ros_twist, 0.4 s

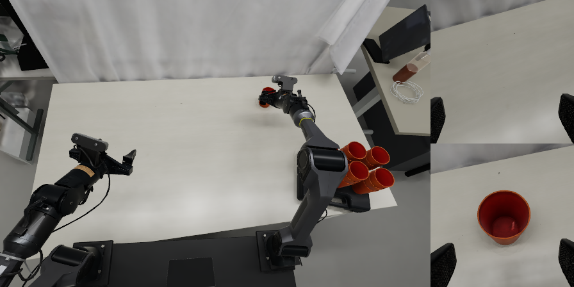R 557 -367 126, 68 -8 -73, -12 -99 0, 89. L 283 202 241, 77 -27 -58, -34 -94 0, 98. Camera -1 2 865, 43 -13 -90, -7 -99 11

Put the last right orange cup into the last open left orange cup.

right_twist: {linear: {x: 0.002, y: -0.002, z: -0.006}, angular: {x: 0.00, y: 0.01, z: -0.01}}
right_gripper: {position: 0.090}
left_twist: {linear: {x: 0.000, y: 0.000, z: 0.000}, angular: {x: 0.00, y: 0.00, z: 0.00}}
left_gripper: {position: 0.099}
